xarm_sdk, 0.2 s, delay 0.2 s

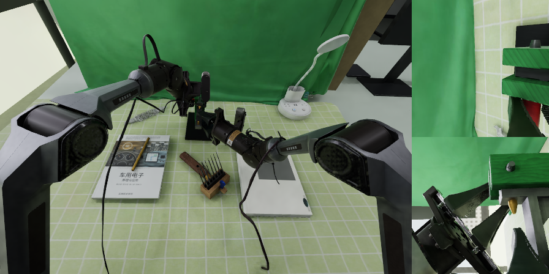R 479 40 99, 70 71 -3, -4 -1 -100, 28. L 547 84 120, 60 -22 -77, -79 1 -61, 24. Camera 13 38 515, 67 -2 -74, 1 -100 4
right.set_servo_cartesian([479.4, 40.4, 98.7, -91.9, 1.1, -44.5])
right.set_gripper_position(238)
left.set_servo_cartesian([547.3, 83.5, 119.9, -141.6, -9.6, -97.9])
left.set_gripper_position(207)

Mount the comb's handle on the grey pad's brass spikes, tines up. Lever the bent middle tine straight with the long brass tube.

right.set_servo_cartesian([443.6, 3.1, 106.2, -92.6, -3.4, -43.5])
right.set_gripper_position(592)
left.set_servo_cartesian([517.3, 100.3, 148.8, -143.6, -11.2, -92.8])
left.set_gripper_position(550)
